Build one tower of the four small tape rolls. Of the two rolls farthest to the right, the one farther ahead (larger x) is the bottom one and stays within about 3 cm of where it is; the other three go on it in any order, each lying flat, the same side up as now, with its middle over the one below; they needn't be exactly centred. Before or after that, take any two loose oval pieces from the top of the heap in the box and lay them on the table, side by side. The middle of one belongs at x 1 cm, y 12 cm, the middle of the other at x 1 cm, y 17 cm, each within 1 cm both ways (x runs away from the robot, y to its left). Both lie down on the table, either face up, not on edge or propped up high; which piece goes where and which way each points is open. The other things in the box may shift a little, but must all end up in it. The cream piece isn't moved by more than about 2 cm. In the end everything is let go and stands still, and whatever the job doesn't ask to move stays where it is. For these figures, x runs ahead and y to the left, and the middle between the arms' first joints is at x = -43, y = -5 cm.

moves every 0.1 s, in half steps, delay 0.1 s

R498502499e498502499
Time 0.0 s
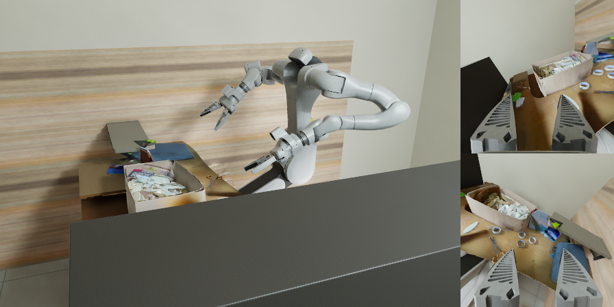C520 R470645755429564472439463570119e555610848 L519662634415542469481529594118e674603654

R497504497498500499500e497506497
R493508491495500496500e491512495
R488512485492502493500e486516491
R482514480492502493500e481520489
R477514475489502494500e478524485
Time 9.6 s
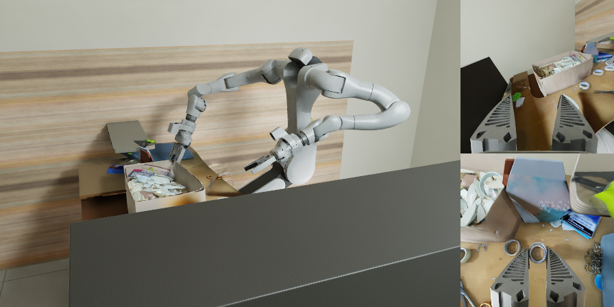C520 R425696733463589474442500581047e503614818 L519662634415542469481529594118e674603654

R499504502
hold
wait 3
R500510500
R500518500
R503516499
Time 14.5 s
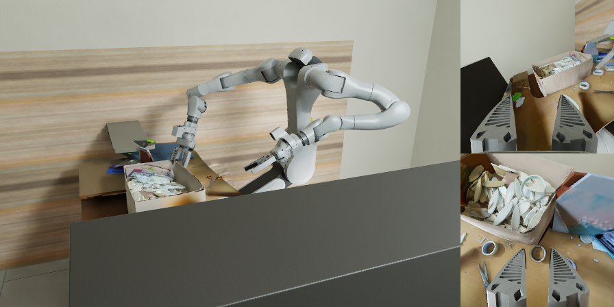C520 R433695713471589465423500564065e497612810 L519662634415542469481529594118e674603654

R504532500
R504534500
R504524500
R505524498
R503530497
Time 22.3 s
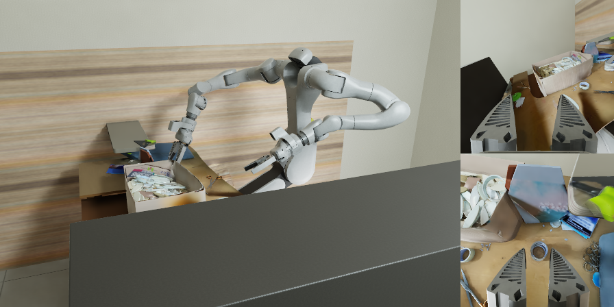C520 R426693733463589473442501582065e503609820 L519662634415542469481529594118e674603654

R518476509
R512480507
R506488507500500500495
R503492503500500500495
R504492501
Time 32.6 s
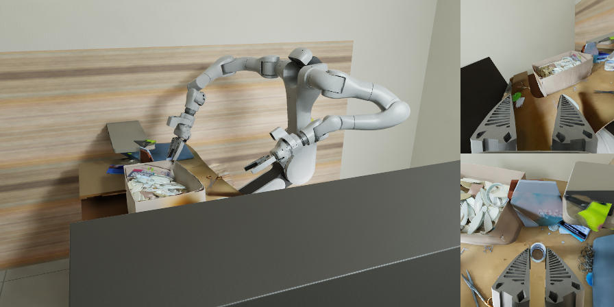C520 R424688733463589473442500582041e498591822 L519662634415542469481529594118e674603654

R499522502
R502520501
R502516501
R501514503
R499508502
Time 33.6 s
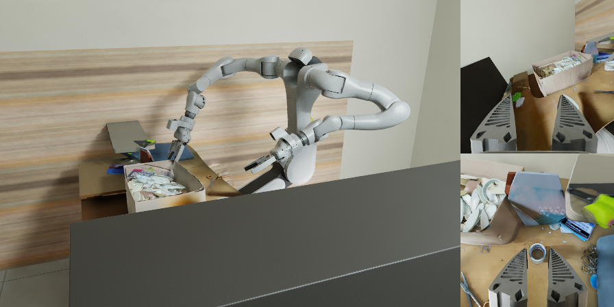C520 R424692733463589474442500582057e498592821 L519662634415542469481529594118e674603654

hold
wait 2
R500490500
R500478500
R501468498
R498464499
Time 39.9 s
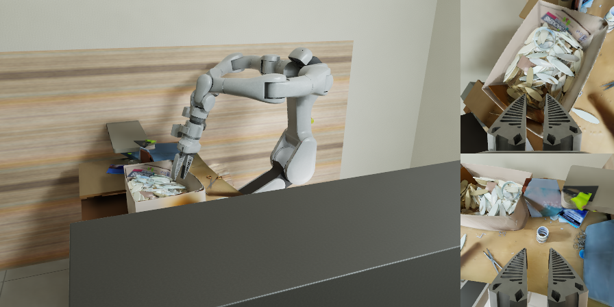C520 R443677740463589474442500582058e510589834 L444671637471595492556524579045e540562622

L438492511497508497500
L460514509
L475526504
L485526501
L487522501
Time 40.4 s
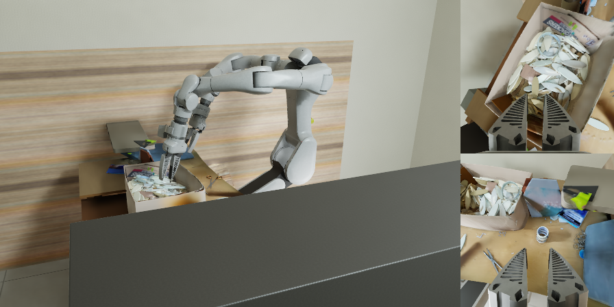C520 R443677740463589474442500582058e510589834 L433673638474596491560523577043e529558639

L492514499e488502526
L494512500e490500522
L487500501
L491506501
L496512500
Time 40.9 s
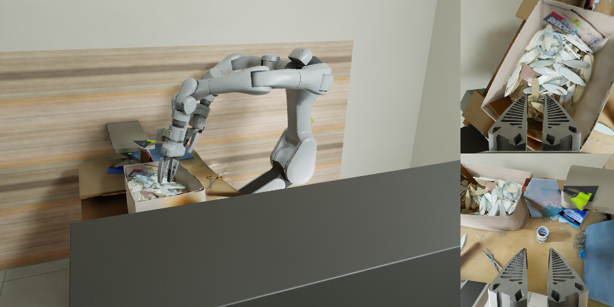C520 R443677740463589474442500582058e510589834 L431676638474596491560523576043e527560642

L496514499
L497514497
L497508497
L498504499
hold
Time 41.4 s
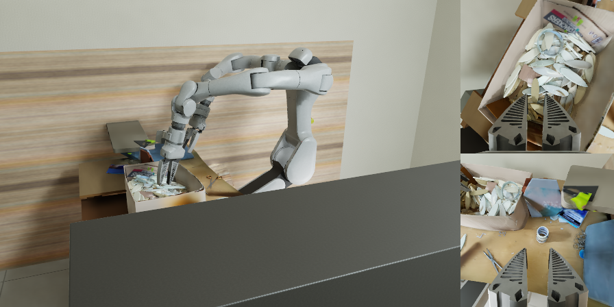C520 R443677740463589474442500582059e510589834 L431678638474596492560523577043e527561643

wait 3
L495516496503502499500
L490532492504504500500
L489540494
L491540497504502501500
L494534500
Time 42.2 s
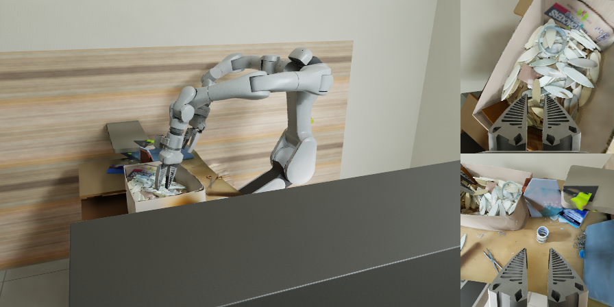C520 R443677740463589474442500582059e510589834 L428684637473596494561522576043e525565645

L496528499
L496526500
L496524500
L497516501
L499506502
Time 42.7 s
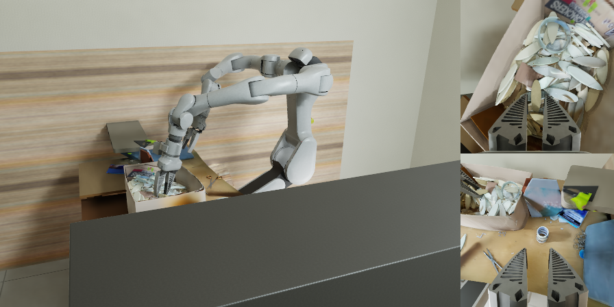C520 R443677740463589474442500582059e510589834 L427690636473596495561521576043e524570647

L499502502501500498495
L500500500500500500495
L499500502500500500494e503500492
L503500503503500499494
L507504498501498498494
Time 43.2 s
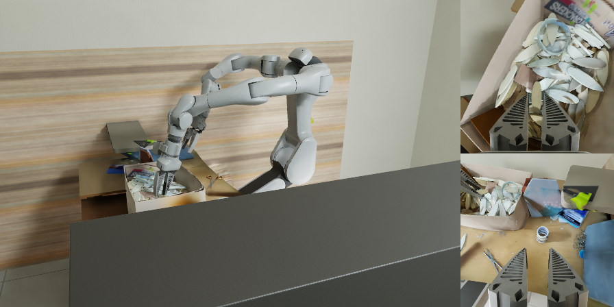C520 R443677740463589474442500582059e510589834 L426690637473596495562521576035e524571647

L501500496500498500494
L500498500500500500494
L499498502500500500494
L500500500500500500494
L500500500500500500495
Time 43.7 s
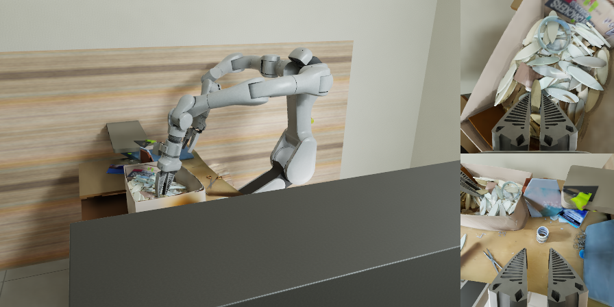C520 R443677740463589474442500582059e510589834 L427691636473596495561521576025e524571647

L500500500500500500494
L500500500500500500507
hold
L500488500
L500474500
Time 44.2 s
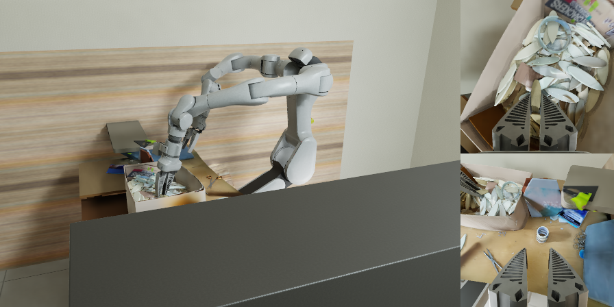C520 R443677740463589474442500582059e510589834 L427691636474596495561521576024e524571647

L500456500
L500446500
L509436499501492503500
L520426499502484501500
L524426492500484500500
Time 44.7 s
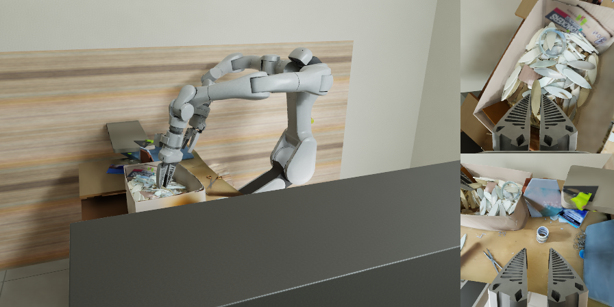C520 R443677740463589474442500582059e510589834 L429680637474596495559520578024e526564643

L522430493499484502500
L517448494499488502500
L513464494498492499500
L505482498e502482505
L499490502
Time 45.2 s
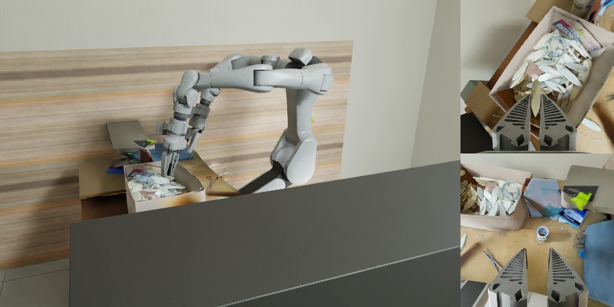C520 R443677740463589474442500582059e510589834 L434668636475596491551521584024e530556638

L492492497
L493494502
L495496502
L495498502
L496498500
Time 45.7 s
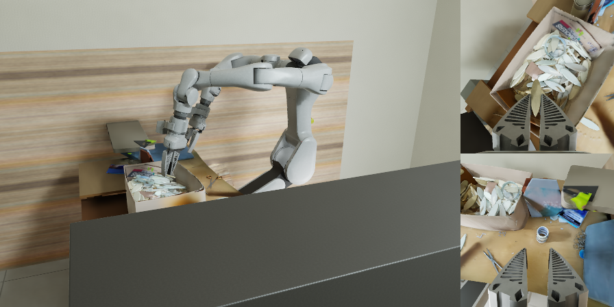C520 R443677740463589474442500582059e510589834 L434667636475596491550521584024e530555639

hold
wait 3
L514500503502496501500
L528500504504490501500
L558504504505482498500
L577510505508476496500e536512439
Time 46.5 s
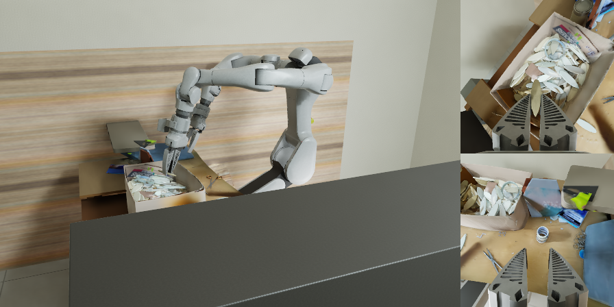C520 R443677740463589474442500582059e510589834 L436665638473596492546520587024e533555635

L560514499504484495500e525502462
L553504494503484499500
L566500505506480500500
L574506502507478498500
L573508499507476498500e544480461
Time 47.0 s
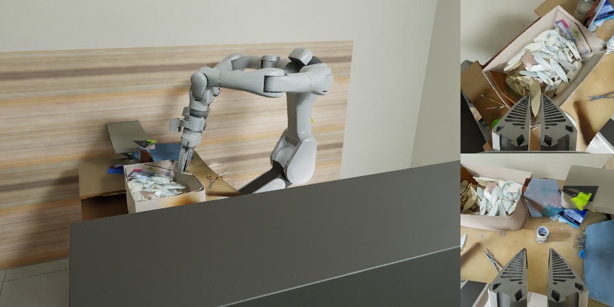C520 R443677740463589474442500582059e510589834 L452666640476597494530514594024e541557622

L570502502507476498500e549464467
L552482502505478504500
L556486506505478504500
L567496510508476501500
L561496508508478501500e552472474
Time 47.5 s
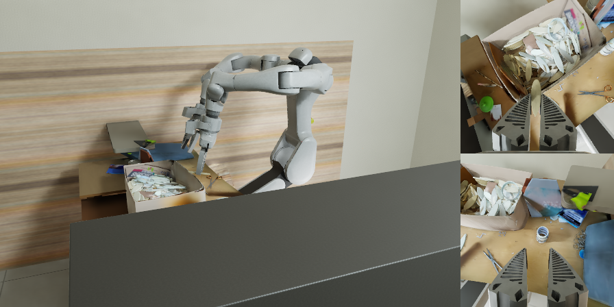C520 R443677740463589474442500582059e510589834 L470667643478597495510507599024e553553613

L561500508508476503500e553472479
L557490513507474505500
L550494510508478503500
L543520510506484500500
L546544508504486500500e526506486
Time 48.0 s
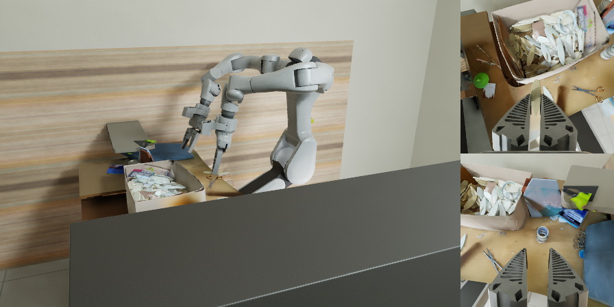C520 R443677740463589474442500582059e510589834 L485668645479598497489501599024e565551607

L541544509504490500500e517498494
L512540507
L499554504
L509574505
L511578506
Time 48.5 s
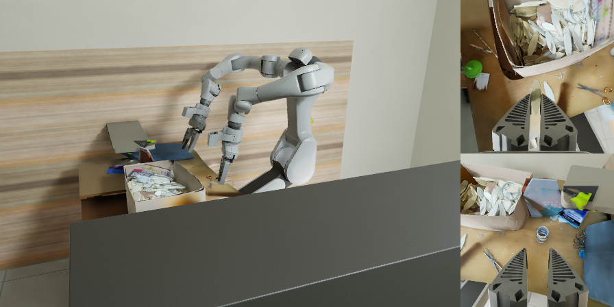C520 R443677740463589474442500582059e510589834 L491681645478598497483499599024e566554606

L509576505e469522510
L507568505e468516512
L497540503
L499534504
L501536503
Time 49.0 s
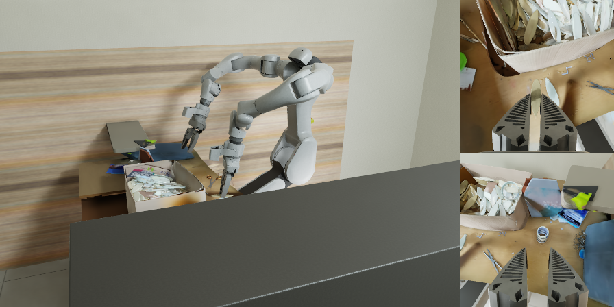C520 R443677740463589474442500582059e510589834 L492696646479598498483499599024e561559607

L504534501
L502528501
L501524503e483500511
L501520503e483496511
L491508501
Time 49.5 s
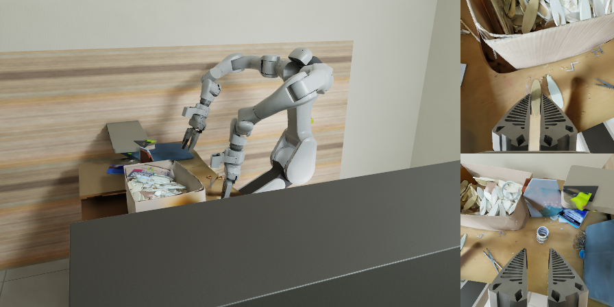C520 R443677740463589474442500582059e510589834 L493704646480598498483499599024e558562608

L494508500
L498512499
L501514503
L499512502
L499508502500500500516
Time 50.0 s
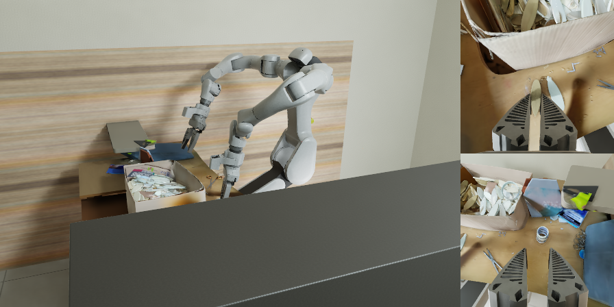C520 R443677740463589474442500582059e510589834 L492706646479598498483499599024e556562609

L500504500500500500516e493494506
L502502501500500500511e494494504
L495498502
L496498505
L499500504
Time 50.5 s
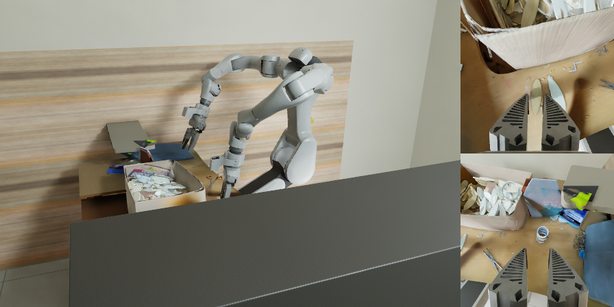C520 R443677740463589474442500582059e510589834 L492706646479598497483499599038e555562609

hold
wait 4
L500484500
L502466501
L502434501
L502412501
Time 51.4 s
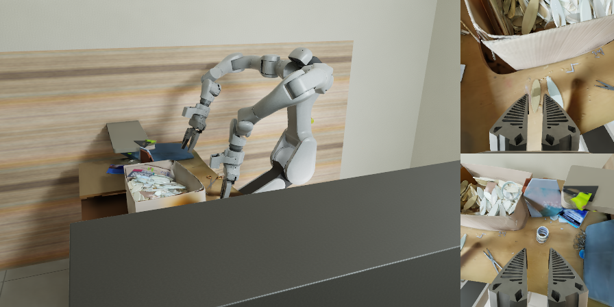C520 R443677740463589474442500582059e510589834 L493702647479598498482498598038e557559609

L498392499
L499382497
L491378501
L488378504
L467414515497502503500
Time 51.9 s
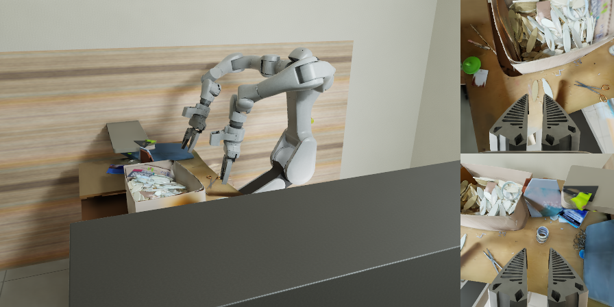C520 R443677740463589474442500582059e510589834 L493676648480598498482498598038e565546609

L445450527496500505500e461446547
L440472529495496502500e442448559
L431478530494496504500
L430490534494496504500
L436504534495496502500
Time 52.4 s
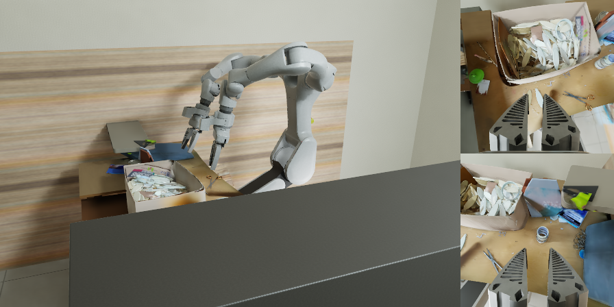C520 R443677740463589474442500582059e510589834 L479665655477597495480500598038e557536619

L462506522
L462506522497498501500e462490546
L447502529497496501500e454494555
L432498533497496503500
L457502523
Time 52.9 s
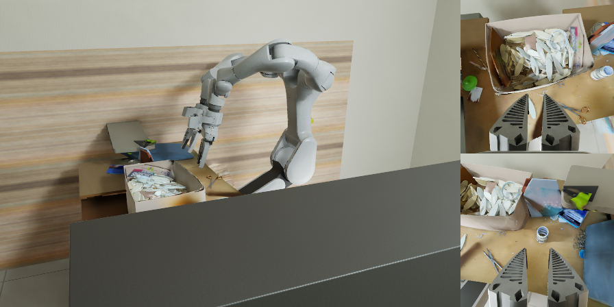C520 R443677740463589474442500582059e510589834 L466666662475597493476501597038e545536631

L462506522496498500500
L448506530496496500500
L437508537497496503500
L462508522
L468526516498498499500
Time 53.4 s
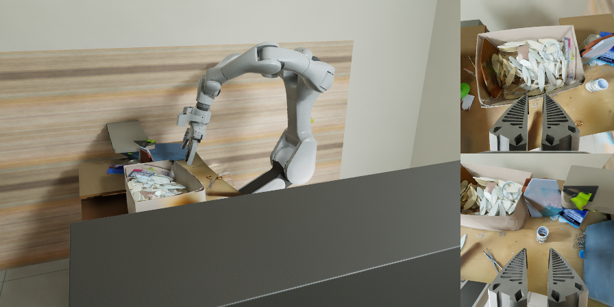C520 R443677740463589474442500582059e510589834 L453667669474596490474503596038e536540641

L460542517
L465546521498498499500
L481548512
L489544502e484542498
L493540495e488540491
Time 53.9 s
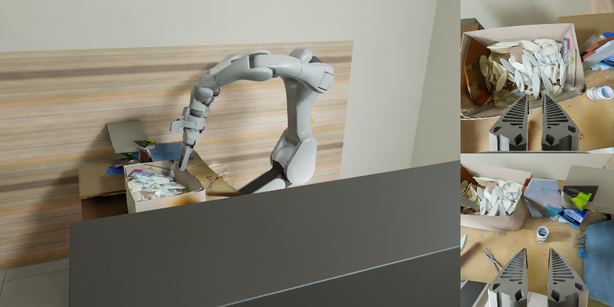C520 R443677740463589474442500582059e510589834 L445675673473596488472504596038e529548648

L500536496
L498526495
L497516497
L497514497
L498512495
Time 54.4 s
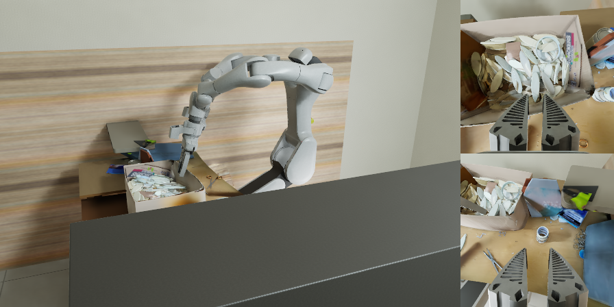C520 R443677740463589474442500582059e510589834 L444682673474596489472504596038e527553647

L498512495
L496512494
L496512494
L498512495
L500510496
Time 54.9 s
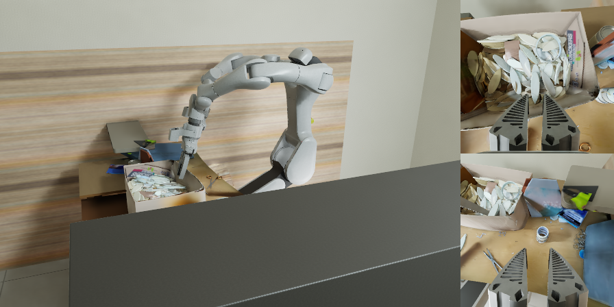C520 R443677740463589474442500582059e510589834 L443685673474596489471504596038e526555648

L500506496
L498502495
L498500493
L500500496
hold
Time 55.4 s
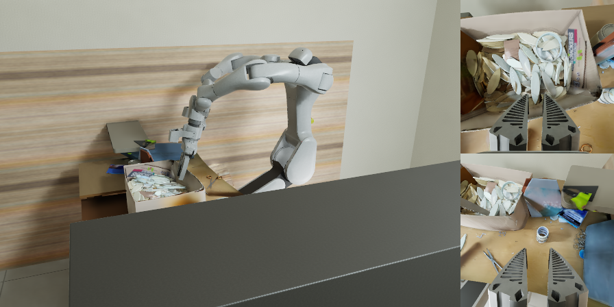C520 R443677740463589474442500582059e510589834 L443686672474596488471504596038e526556648

Le500506494
Le501506492
hold
hold
hold
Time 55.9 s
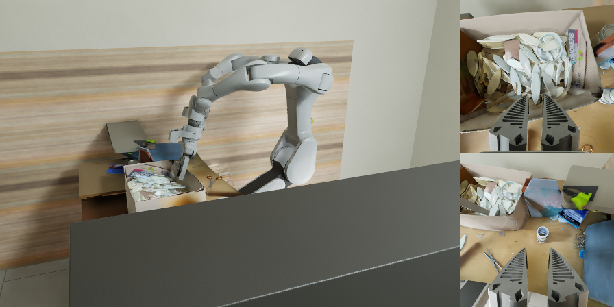C520 R443677740463589474442500582059e510589834 L443686672473596488471504596038e526557648

hold
L497516497499502497500
L492532493500502494500
L489538494500500494500
L491538495500500496500
L492534497
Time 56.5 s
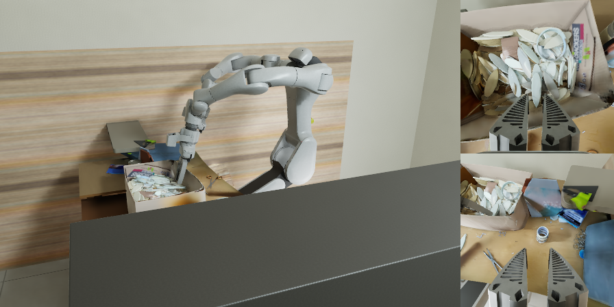C520 R443677740463589474442500582059e510589834 L441691671476596488472505596038e524561651

L494530498
L496526499e496530499
L497524497e497528497
L502518494
L500508496
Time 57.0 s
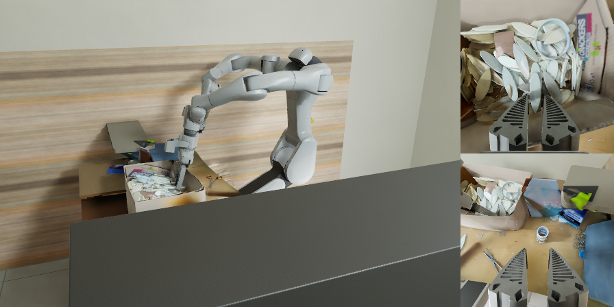C520 R443677740463589474442500582059e510589834 L440697670477597488473505596038e523567652

L498500499502500501495
L498500499502500501495
L498500499500500500494
L498500499500500500494
L500500500500500500495
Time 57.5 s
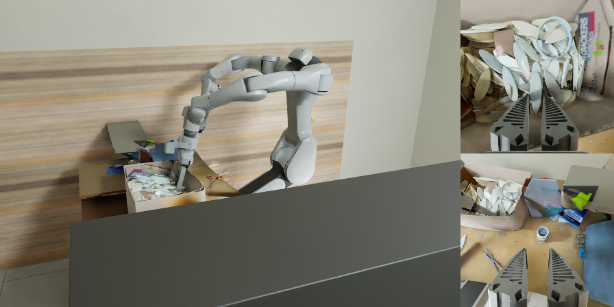C520 R443677740463589474442500582059e510589834 L440698670477597488472505596031e523568652

L500500500500500500494
L500500500500500500494
L500500500500500500494
L500500500500500500495
L500500500500500500507
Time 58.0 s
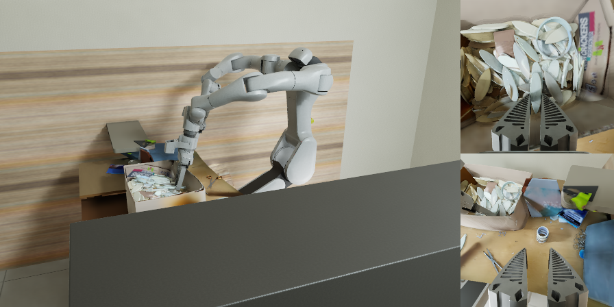C520 R443677740463589474442500582059e510589834 L440698670477597488472505596027e523568652

L500484500
L500468500
L501448496500502500500
L503438491500504500500
L507418475500512500500
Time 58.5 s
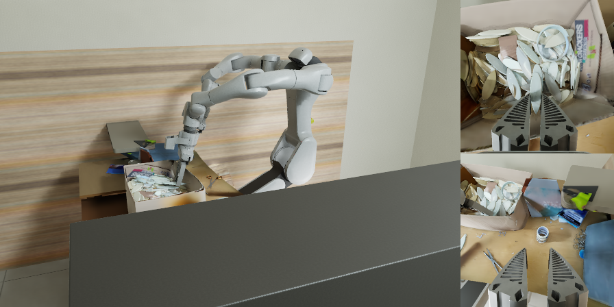C520 R443677740463589474442500582059e510589834 L441691669477597488474505596027e524563650

L511406464500518500500
L509404459502518501500
L508408460502516501500
L505430470499512502500
L503450480499508502500
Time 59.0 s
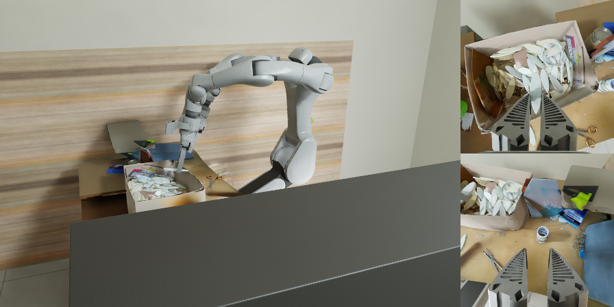C520 R443677740463589474442500582059e510589834 L444671661476597492487505599027e530551642

L501476492
L499488497
L499496502
L497496501
L499496502
L499496502
hold
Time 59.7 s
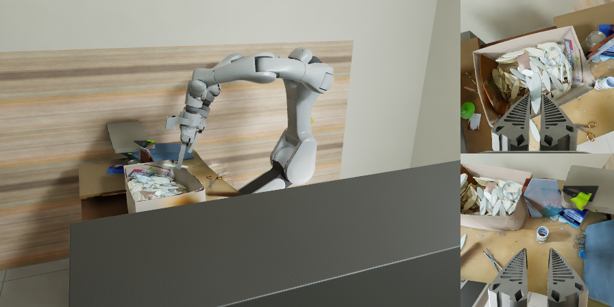C520 R443677740463589474442500582059e510589834 L444667659476597492490505599027e532547640

hold
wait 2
L515500495
L530500488501500498500
L546500472501498496500
L560500465501496496500
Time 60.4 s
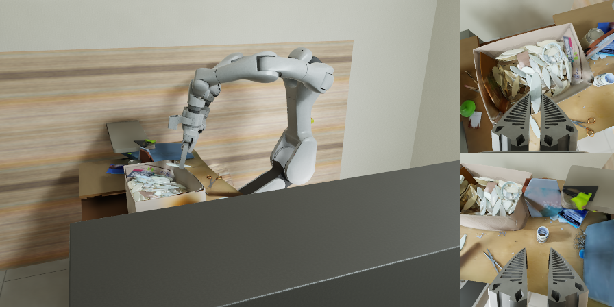C520 R443677740463589474442500582059e510589834 L448667658477597493491505599027e535546637

L553498471
L553498473503496497500e534474472
L560500469504496495500e538472472
L560492469
L539494480503498499500
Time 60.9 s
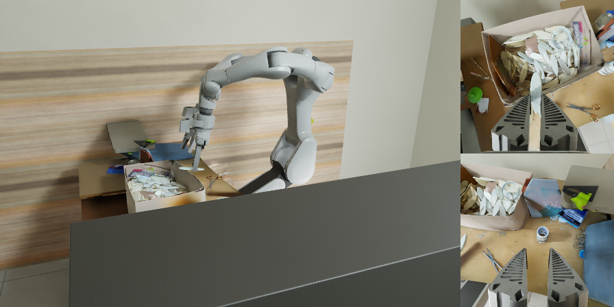C520 R443677740463589474442500582059e510589834 L464667651481598495489503599027e544541628

L539496474501498496500
L557500468
L568502466501498496500
L543498475e529480490
L542498473501496496500e528478493
